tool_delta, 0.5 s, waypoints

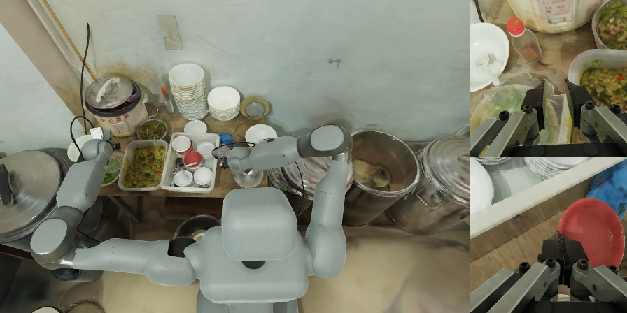R -66 1107 658, -20 85 49, 57 -31 76, 4. L -590 1019 685, -24 79 57, 96 11 26, 19. Camera 1189, -1 85 52, 100 1 0

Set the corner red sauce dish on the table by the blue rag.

R479483540500499500496 L488550477489503536501
